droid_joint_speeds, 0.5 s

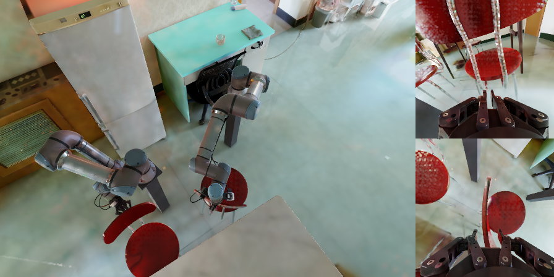R joints -157 -25 43 -101 -90 -83, -444 256 -45, 3 -13 -99, 28 -95 13, 55. L joints 117 -13 133 -157 -72 32, -25 674 -303, -81 -8 -59, 10 96 -27, 13. Camera -712 618 1455, 35 -37 -86, -72 -69 0

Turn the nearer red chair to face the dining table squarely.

[-0.07, -0.03, 0.11, -0.09, -0.01, -0.05, 0.35, 0.00, 0.00, 0.00, 0.00, 0.00, 0.00, 0.85]
